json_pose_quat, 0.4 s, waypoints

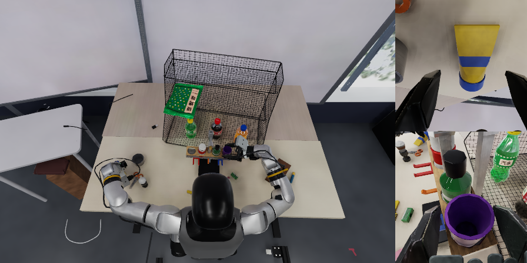R 324 -83 153, 27 86 -44, 95 -30 -1, 54. L 285 432 43, 41 25 -88, -53 85 -1, 64. Camera -150 38 1027, 55 1 -83, 0 -100 -1
{"right": {"position": [0.324, -0.083, 0.153], "rotation": [0.318, -0.685, -0.499, -0.426], "gripper": 0.054}, "left": {"position": [0.285, 0.432, 0.043], "rotation": [0.237, -0.269, 0.931, 0.063], "gripper": 0.064}}

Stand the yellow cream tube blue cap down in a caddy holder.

{"right": {"gripper": 0.055}, "left": {"position": [0.301, 0.447, 0.014], "rotation": [0.244, -0.272, 0.928, 0.067], "gripper": 0.065}}
